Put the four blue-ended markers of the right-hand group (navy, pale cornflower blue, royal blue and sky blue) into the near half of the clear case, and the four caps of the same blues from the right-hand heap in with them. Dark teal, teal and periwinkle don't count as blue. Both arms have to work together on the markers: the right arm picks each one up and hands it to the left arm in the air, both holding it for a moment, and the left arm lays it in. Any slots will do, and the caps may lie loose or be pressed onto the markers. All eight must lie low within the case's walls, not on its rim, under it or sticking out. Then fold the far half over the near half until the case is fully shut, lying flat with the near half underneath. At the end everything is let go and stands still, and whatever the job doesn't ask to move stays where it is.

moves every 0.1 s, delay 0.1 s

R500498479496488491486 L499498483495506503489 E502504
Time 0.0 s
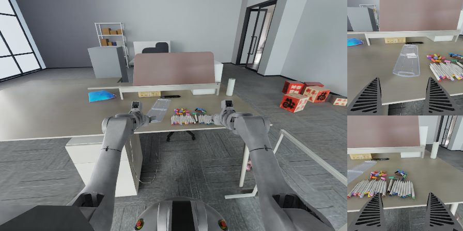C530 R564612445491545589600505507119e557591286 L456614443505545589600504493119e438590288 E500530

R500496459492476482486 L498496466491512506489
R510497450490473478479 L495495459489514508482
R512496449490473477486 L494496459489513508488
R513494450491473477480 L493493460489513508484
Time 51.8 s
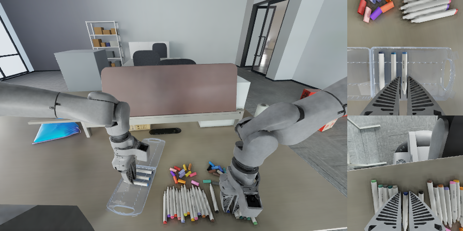C531 R550642315507600502400507505017e620510298 L453637345500600499478499402017e398509303 E500530

R498499499 L500493499
R498499499499500500491 L500493499
R498499498499500500491 L500493499
L500493499
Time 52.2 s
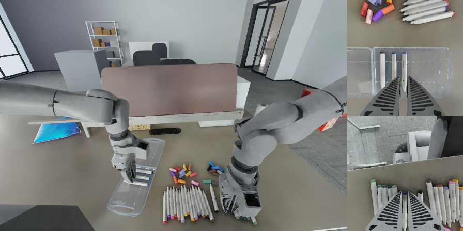C531 R549642315507600501400507505011e620510298 L453635345500600499478499402017e398508303 E500530

L500496499
L500498498
L500499498
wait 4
R501494500 L506484500500500500517
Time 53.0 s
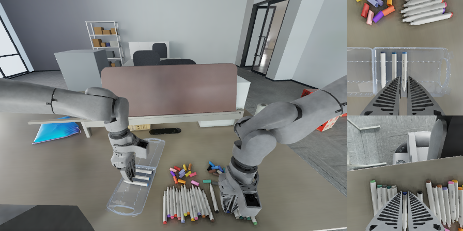C531 R549642315507600501400506505011e620510298 L453634344500600499479499402017e397506302 E500530

R501488500 L511468501500500500517
R495474504 L521470505506513494509
R490462506 L529478506511526488500
R478466513501499511500 L533483504512531485500
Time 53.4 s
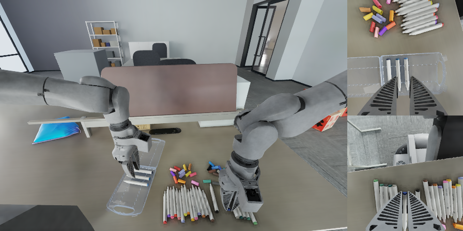C531 R547633315507600500400507505011e622508295 L461623346508600505462508408032e394504296 E500530

R467473519502498522500 L534484505513531484500
R461478524502499527500 L535486504513530484500
R458480525501500528500 L536488503512530485500
R458484524501500527500 L535491503512530485500
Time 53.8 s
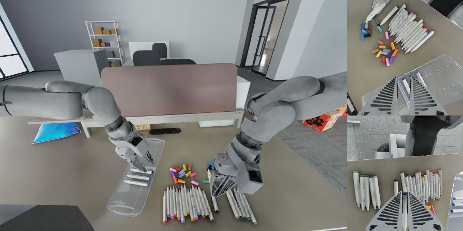C531 R533624322476597501403476502011e627510287 L474618348532594514434532432032e386506286 E500530

R457486523501499527500 L536492502512531485500
R458489520500499526500 L536492501512531486500
R461492517500499526500 L537493500512531486500
R474502509500499515500 L538493499512532486500
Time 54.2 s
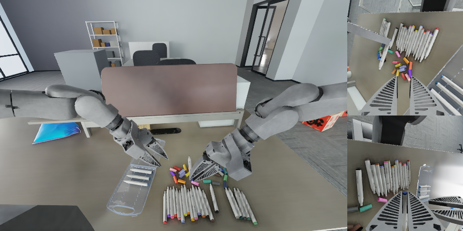C531 R511616333436577503423436499011e629518285 L492612352560580510423560480032e388509289 E500530

R487512501499500503500 L537495498511532486500
R492507502 L530507495505519492500
R497501502 L522521492499506499500
R499499502 L517520496
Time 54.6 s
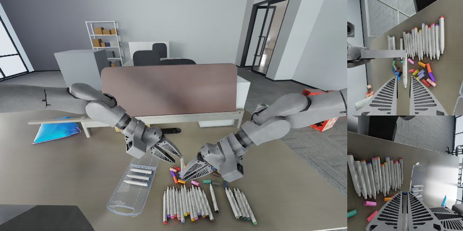C531 R508619333434575502425434500011e628521288 L505613351570571499429570507032e395511300 E500530

R499499502 L513516498
R499499502 L508512498
R499499502 L504509499
R499499502 L501506499500500500468
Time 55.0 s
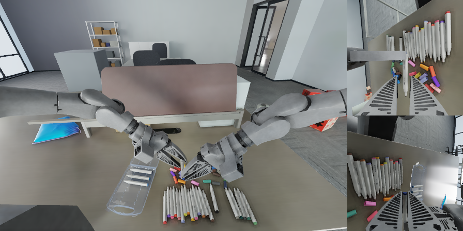C531 R507619333434575502425434500010e628521288 L509617351570571499429570507032e398513304 E500530

L500504499500500500468
L500503498500500500488
L500502498500500500490
L500502498500500500490
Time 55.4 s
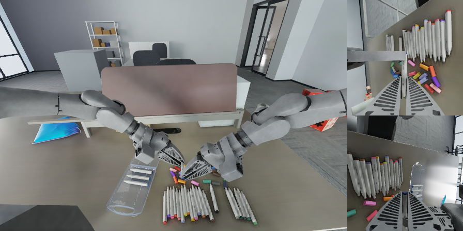C531 R507619333434575502425434500010e628521288 L509617352570571499429570507011e398513304 E500530

L500502498500500500490
L500502498
L500502498
L500502498
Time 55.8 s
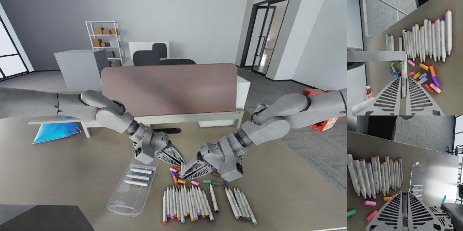C531 R507619333434575502425434500010e628521288 L509617352570571500429570507011e398513304 E500530

L500502498
L500502498
L500502498
L500502498
L500502498
R500500500500500500540 L500502498
R500500500500500500540 L500502498
R500500500500500500540 L500501498
R500500500500500500540
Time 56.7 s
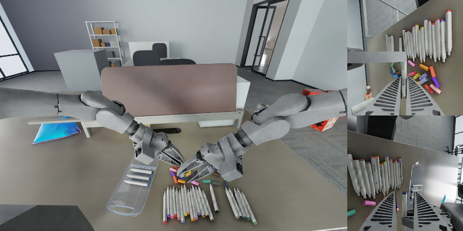C531 R507619333434575502425434500057e628521288 L509617351570571499429570507011e398513304 E500530

R500500500500500500533
R500500500500500500516
hold
hold
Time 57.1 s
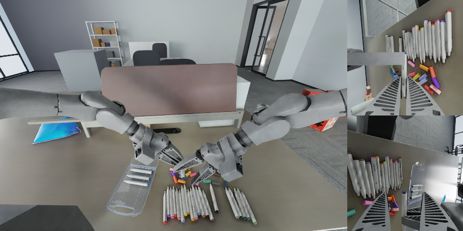C531 R507619333434575502425434500089e628521287 L509618351570571499429570507011e397513303 E500530

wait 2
R512494502 L487494499
R523488505 L475488497
R536494513499502489500 L467492494494488506490
R544503520498505478500 L463500492489474513490
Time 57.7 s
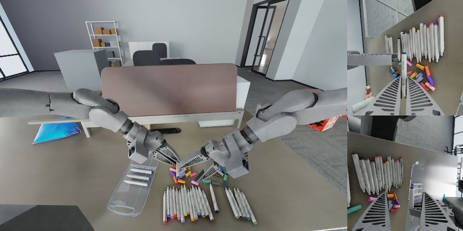C531 R516617336438579502421438502090e628518287 L500616349567574501426567499011e393511297 E500530

R547507524498506473500 L461502494488469515490
R549510528498506472500 L461501494488468514490
R550512530498506471500 L461504493488468514490
R551514531498506470500 L460505491488468514490
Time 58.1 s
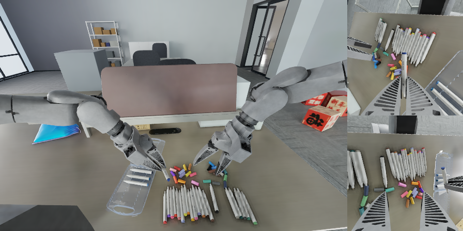C531 R536621346473596502405473513090e622508295 L483619346545588512424545453011e386509285 E500530

R548514529498506472500e468488534 L461507490488469515490
R545514527498505474500e467497532 L461509489488469515490
R527514512498503485500 L463511488487469515490
R508510503500500495500 L464512487487469515490
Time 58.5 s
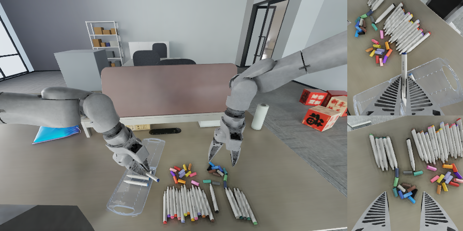C531 R553626356506600500402506521090e612504306 L466623341519598510448519416011e387507287 E500530

R502505499 L467512490488472514490
R502503500 L469515489488474514490
R502502500 L479524493493485508490
R502501500 L490532496498496502490
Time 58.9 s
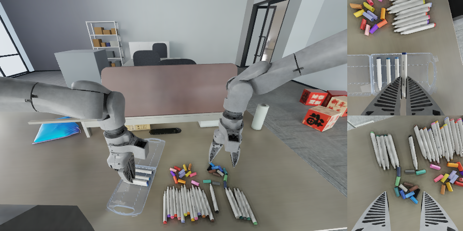C531 R553627355506600500402506521090e610504307 L454629338500600500478500402011e394506297 E500530

R502501501 L496523495
R503501501 L500511497
R502501500 L501504500
hold
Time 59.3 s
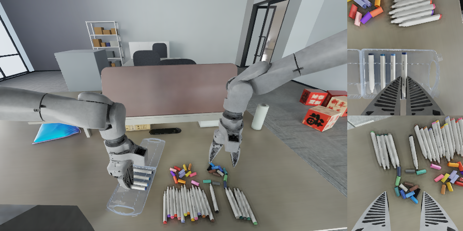C531 R553627356507600500402507520090e610504307 L453635336500600499479499402011e394509299 E500530

hold
hold
R495502511500486500460 L499503501
R489504522500472500460 L497506502
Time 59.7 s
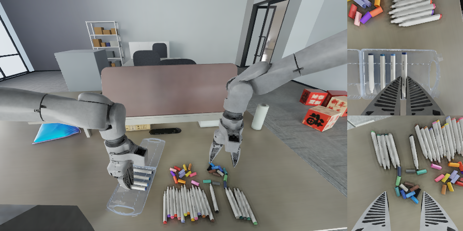C531 R553627358507600501401507513070e607505309 L453635337500600499479499402011e394509299 E500530

R485505523499466500471 L497507501
R485506521498466500495 L499507500
R486508519498467499500 L500506499
R487511517498467499500 L500504499
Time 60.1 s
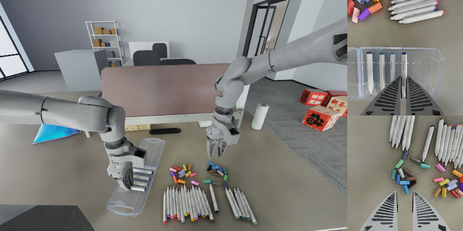C531 R548628369505600505405507470040e598510317 L452638337500600499479499402011e394510299 E500530

R492520507498480499500 L500502500
R497529498497494499500
R497519498
R497508498
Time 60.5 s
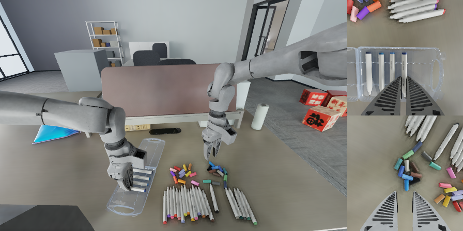C531 R546637373506600504414507449040e589519321 L452638337500600499479499402011e394510299 E500530

R498501500
R498500500e499495500
R498499500e499495500
R497497502
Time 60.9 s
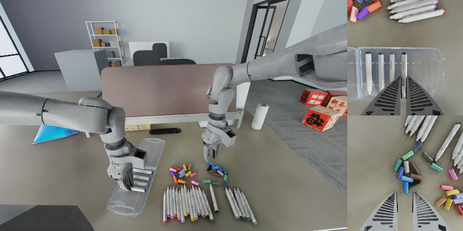C531 R546638373506600504415507449040e588519322 L452638337501600499479499402011e394510299 E500530

R496498500
R497498500
R498499500
hold
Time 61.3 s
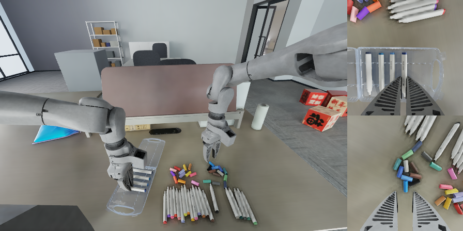C531 R546637373506600504415507449040e588519322 L452638337501600499479499402011e394510299 E500530

hold
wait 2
R499501500500499500475 L500501500500500500514
R498503500500498500475 L500501500500500500506
R499506500500498500492 L500500499
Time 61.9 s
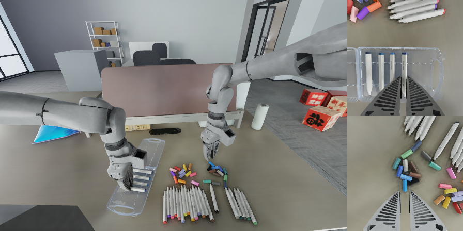C531 R545637373505600505415507448013e588519322 L452639337501600499479499402018e394510299 E500530

R500508499
R501508499e498496500 L501496500
R500507500e498495501 L500493500
R498503501 L500492499
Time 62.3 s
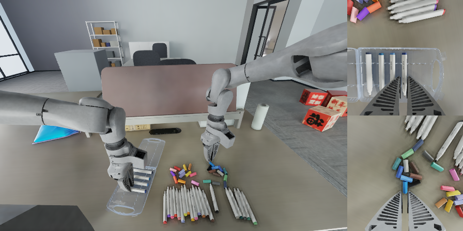C531 R545640373505600504415507447014e587519322 L452638337501600499478499402017e394510299 E500530

R499504499 L499492499
R501504499 L499493499
R501505498 L499493500
R502505498 L499493500
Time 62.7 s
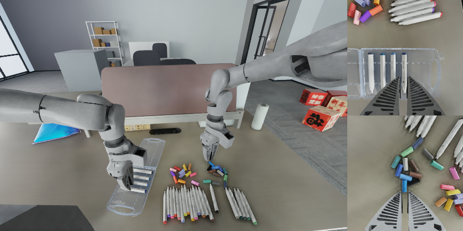C531 R544640373505600505416507447014e586519322 L452636337501600499478499402017e394509299 E500530

R502505499e499495500 L500493500
R502505499e498494500 L500495499
R498501501 L500497499
R500500500500500500494 L499498499
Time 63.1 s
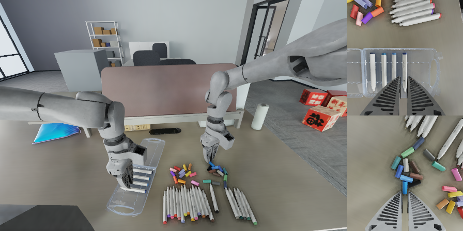C531 R544642373505600505416507447014e586518322 L452634337501600500478500402017e394508298 E500530

R501501499500500500494 L499499499
hold
R502501499
hold
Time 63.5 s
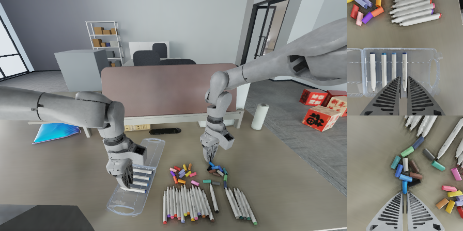C531 R545642373505600505416507447009e586517322 L452634337501600499478499402017e394508298 E500530

hold
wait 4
R500495500 L499486504
R500489500 L498472509
R489475495 L496474519502511501500
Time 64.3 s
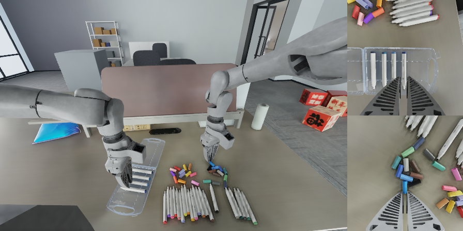C531 R545640373505600505416507447009e586515322 L451629338500600498479498402017e394506297 E500530

R479465491 L495483525502522501500
R462470486500505502500 L494488528502527501500
R449480481500511505500 L493490530503528501500e506482501
R443489480500513505500 L492492529502527501500e508482504
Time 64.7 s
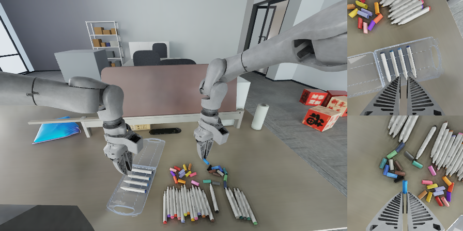C531 R532630367502600503412503452009e584509322 L449624346499600500451499413017e394501296 E500530

R440491479500513505500 L493488537504528501500
R438494477500512505500 L491493532503528502500
R437495476500513505500 L491496528502528502500
R433495474500513505500 L491497528502528502500
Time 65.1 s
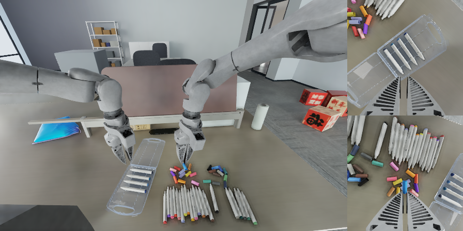C531 R503627356493600502404494474009e578505323 L445620361498600505419501442017e398496299 E500530

R433496473499513505500 L493497530502528502500e518489515
R432498472499513505500e474511505 L493498529502528502500e522489518
R432500471499513505500e472516505 L492495532502528502500
R434503469498513505500 L491497529501527502500
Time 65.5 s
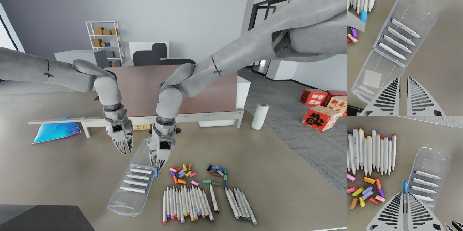C531 R474625345485599503401485493009e567507324 L442618375499600509403501478017e405494305 E500530

R434503469498513505500 L492499527501528502500
R437505470499512505500 L492501525501528502500
R440507470499512505500 L492501524500527502500
R461520479499507503500e473530497 L495503510499516501500
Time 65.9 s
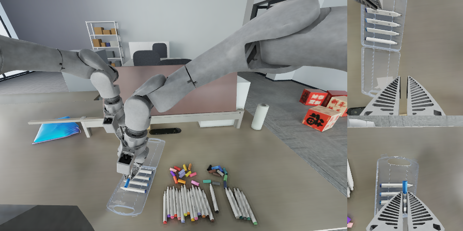C531 R448626335478597505403478512009e555514324 L439616389501599514402498517017e412494311 E500530

R481532489e484535498 L499505496498504500500
R494525494 L500503497
R498512496 L500502498
R498503500 L500502498
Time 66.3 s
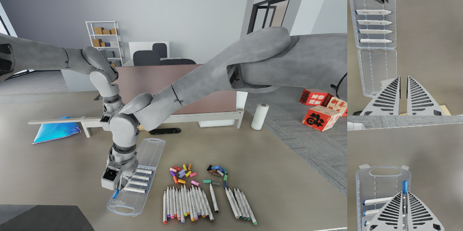C531 R444635332478597505404477514009e549522324 L439617389501599513402498521017e414495313 E500530

L500502498e504498502
L500501498e504497502
L501499501
hold
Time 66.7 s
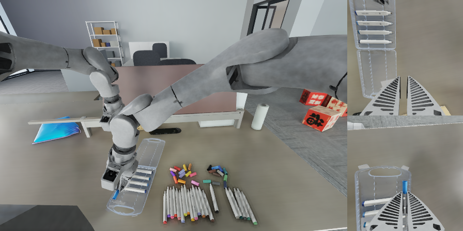C531 R444635332478597505404477514009e549522324 L439617388501599512402498521017e415495313 E500530

hold
hold
hold
hold
hold
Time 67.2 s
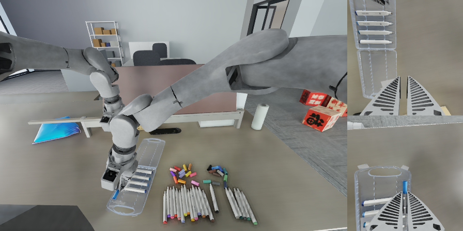C531 R443635332478597505404477514009e549523324 L439618388501599512402498521017e415495313 E500530

R501506501500501500500
R502512502500502500500
R502511501
R501507499
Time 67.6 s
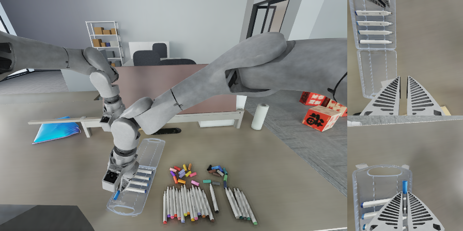C531 R444638333477597505404477516009e549524324 L439618388501599512402498521017e415495313 E500530

R501503499500500500508
R501501500500500500509e502506500
R501501500500500500506e502505500
R501501498
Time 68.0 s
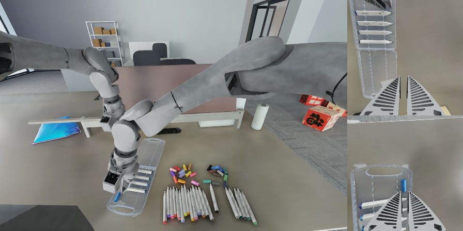C531 R443639333477597506404476516016e549525324 L439618388501599512402498521017e415495313 E500530

R502500498
R502500498
R503496499
R503492500
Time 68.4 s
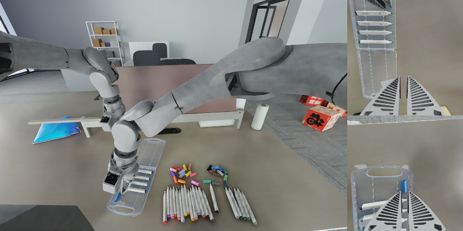C531 R444639332477597505404477516016e551524324 L439618388501599512402498521017e415495313 E500530

R512480502
R522470504
R538475512499508498524
R548483517498514497524
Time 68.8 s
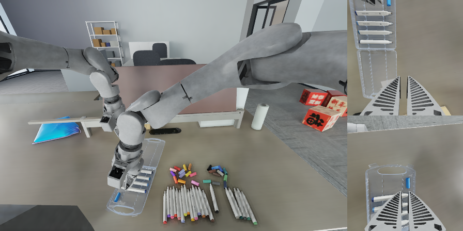C531 R451632333478597505404478518022e556520325 L439618388501599512402498521017e415495313 E500530

R554489520497518497512e541493501
R559492521496520496500e543497499
R560494520496521496500
R560495520497521496500
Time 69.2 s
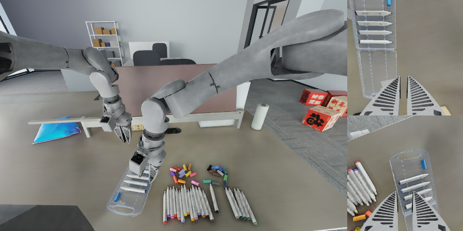C531 R476628341486599505412485546039e574515325 L439618388501599512402498521017e415495313 E500530

R563497521497521496500
R563497522496521496500
R564497522496521496500
R564498522497521496500e536504487
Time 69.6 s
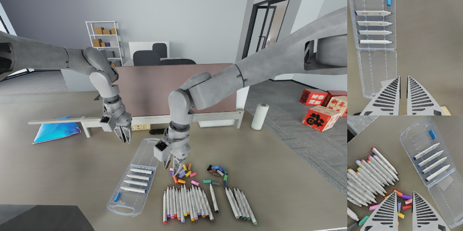C531 R498627348492600503427492567039e587513322 L439618388501599512402498521017e415495313 E500530

R564498521497521496500e534506486
R563500521496521496500
R562502520496521496500
R561501522497522496500
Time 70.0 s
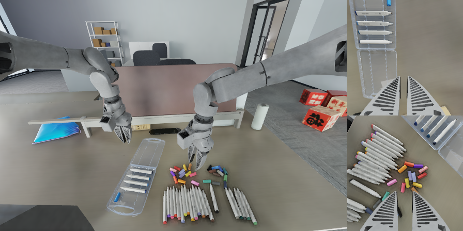C531 R527628357499600498452501588039e600514316 L439618388501599512402498521017e415495313 E500530

R557504519497519496500
R552507518497517497500
R530518510498510498500
R511529503499503499500
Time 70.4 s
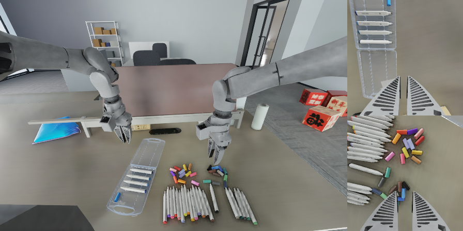C531 R546631363503600494474506596039e606516313 L439618388501599512402498521017e415495313 E500530

R502523499e501518500
R500511500e502512499
R500504499
hold
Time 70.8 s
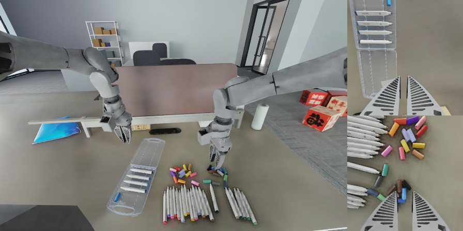C531 R547637363503600493473507596039e606521313 L439618388501599512402498521017e415495313 E500530

hold
R501499502
hold
hold
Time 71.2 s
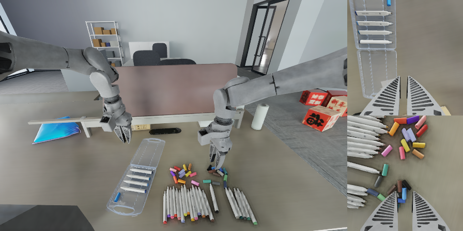C531 R547637363503600494473507596039e606521313 L439618388501599512402498521017e415495313 E500530

hold
hold
R501502499500500500471
R502504498500500500471
R501505499500500500489
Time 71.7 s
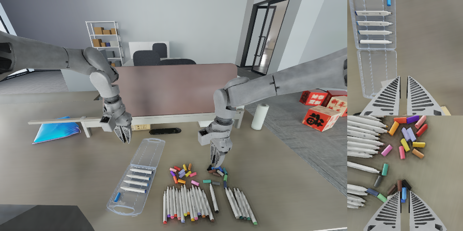C531 R547637363503600494474507596006e606521312 L439618388501599512402498521017e415495313 E500530

R500505499
R501505500
R502505501
R502504501
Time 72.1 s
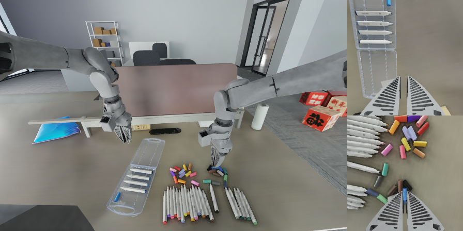C531 R548639363503600494474507596008e606522312 L439618388501599512402498521017e415495313 E500530

R502503501
R502503501
R503503501
R503503501
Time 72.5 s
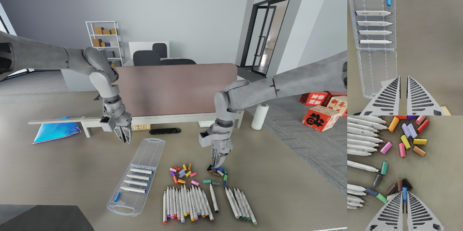C531 R549639363503600494474507596008e606522312 L439618388501599512402498521017e415495313 E500530

R503503501
R501502501
R500501502
R499501503
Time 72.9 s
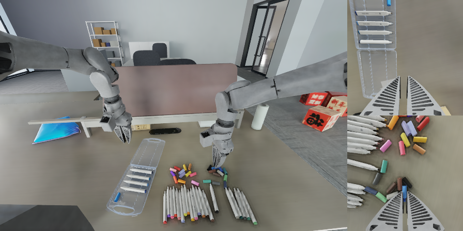C531 R550640364503600494474507596008e607523312 L439618388501599512402498521017e415495313 E500530

R498501503
R498501501500499501507
R499500499500499501507
R499501501
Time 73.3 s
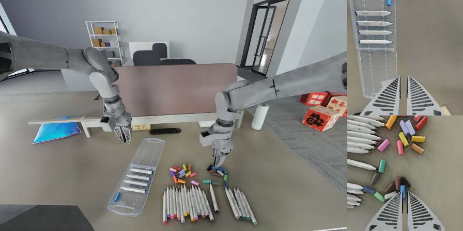C531 R550640365503600494474507596014e606523312 L439618388501599512402498521017e415495313 E500530

R497501504
R497501503
R498502500
R499504498
